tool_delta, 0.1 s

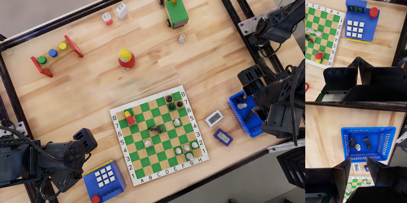R 302 602 65, -1 100 -5, 44 -4 -90, 37. L -221 595 -98, 21 96 -16, -80 7 -60, 0. Camera 704, 0 99 11, 100 0 0

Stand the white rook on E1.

R498478499498499520501 L505510468513492494500
